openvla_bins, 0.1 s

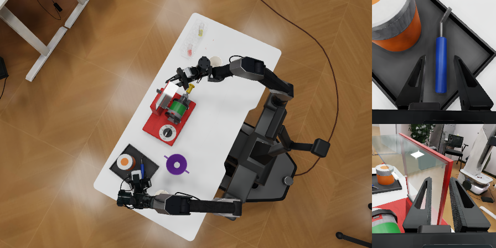R -79 -187 1172, -90 39 -20, -41 -91 3, 21. L -233 255 1285, -9 -57 82, 99 -13 2, 34. Camera 1357, -1 -23 -97

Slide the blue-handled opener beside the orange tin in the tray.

138 134 132 159 118 133 35 127 127 134 128 128 128 92
